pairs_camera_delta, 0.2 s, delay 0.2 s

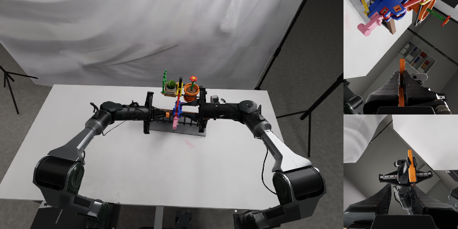R 45 -20 720, -93 -5 35, 1 99 17, 30. L -31 -7 773, 88 0 48, 12 -96 -24, 7. Camera 910, 0 -57 -82

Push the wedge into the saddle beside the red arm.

R: position x=-1 y=-1 z=+1 rotation rx=-0.5 ry=+0.0 rz=+0.7 grip=+1 | L: position x=+19 y=-18 z=-7 rotation rx=-4.7 ry=+4.8 rz=-6.0 grip=-7
